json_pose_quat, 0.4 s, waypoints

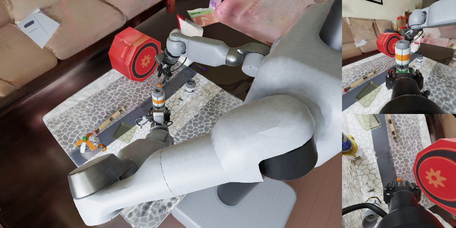R 619 -216 65, 29 7 -95, 92 -28 26, 41. L 459 -14 155, 58 -67 -46, -75 -66 0, 56. Camera 28 449 992, 36 -46 -82, -79 -62 0
{"right": {"position": [0.619, -0.216, 0.065], "rotation": [0.060, 0.787, 0.597, 0.141], "gripper": 0.041}, "left": {"position": [0.459, -0.014, 0.155], "rotation": [0.215, 0.778, -0.354, 0.472], "gripper": 0.056}}

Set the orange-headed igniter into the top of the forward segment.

{"right": {"position": [0.629, -0.215, 0.022], "rotation": [0.059, 0.782, 0.605, 0.136]}, "left": {"position": [0.459, -0.015, 0.155], "gripper": 0.015}}
